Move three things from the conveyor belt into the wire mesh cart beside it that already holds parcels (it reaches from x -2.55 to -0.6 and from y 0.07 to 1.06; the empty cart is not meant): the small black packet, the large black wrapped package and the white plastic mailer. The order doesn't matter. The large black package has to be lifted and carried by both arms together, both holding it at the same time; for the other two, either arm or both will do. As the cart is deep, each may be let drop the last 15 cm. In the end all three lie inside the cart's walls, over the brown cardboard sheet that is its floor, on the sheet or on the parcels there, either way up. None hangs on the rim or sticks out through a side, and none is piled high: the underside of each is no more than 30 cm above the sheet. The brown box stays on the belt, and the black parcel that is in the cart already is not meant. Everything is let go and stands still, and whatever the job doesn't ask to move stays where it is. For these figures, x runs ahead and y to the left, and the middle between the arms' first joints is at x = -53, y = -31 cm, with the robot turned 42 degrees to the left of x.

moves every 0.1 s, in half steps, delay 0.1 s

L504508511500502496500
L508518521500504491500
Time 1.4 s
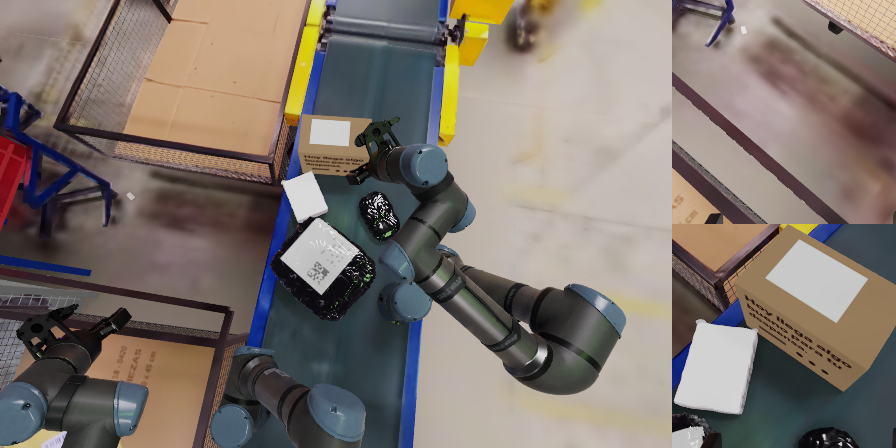C574 R521698341475587541584499554087 L367696241474588539585502553087

L520542553501510478500
L529562581500516467500
R500502500 L544596625501526450500
R499504502500498500500 L558624662500534436500
R493518506501488494473 L567642686498538427500
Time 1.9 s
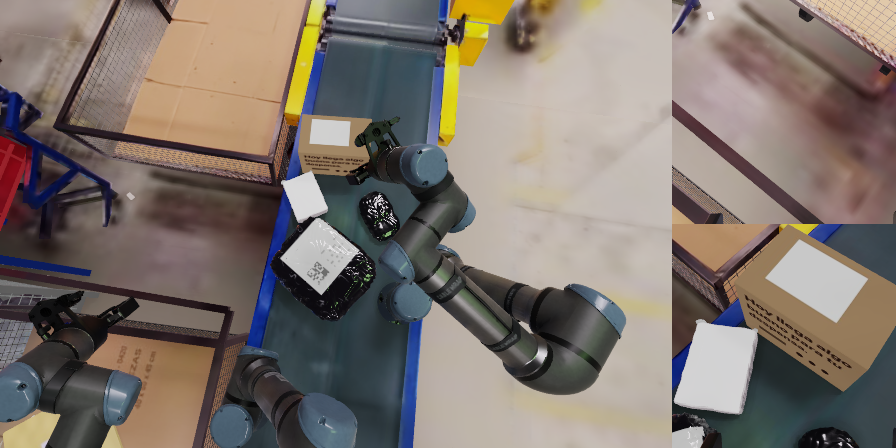C574 R521698341475587541584499554087 L370703250488591541588491547087

R485534509500476489473 L575654699499540420500
R472564518502456481473 L578658705498542418500
R462590525501440474490 L580660706498542418500
R453614531501424468482 L580662710499542414500
R446632537501412463500 L582666715499544414500
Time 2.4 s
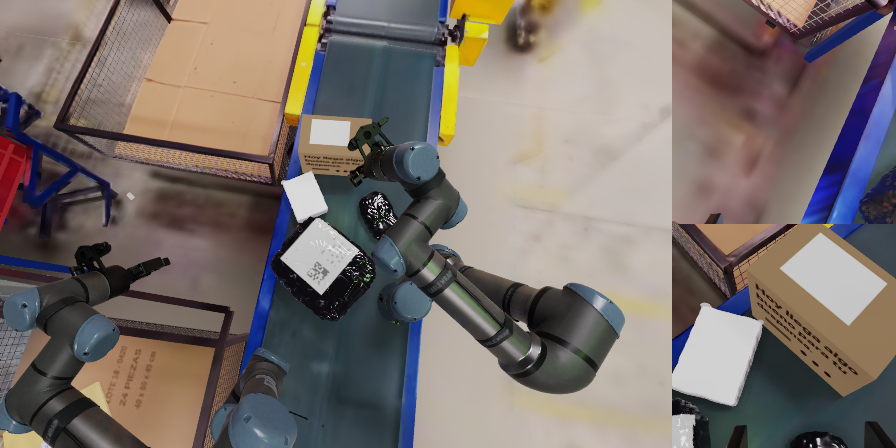C574 R518704343475589538574493567062 L380726280533586538585455528087

R441648539503402460500 L581666714500544412500
R437658542503394455500 L579666714499544414500
R435664545504390453500 L579664709499542416500
R434668545502388452500 L578662707499540416500
R433672546504390453500 L585662695500538419500
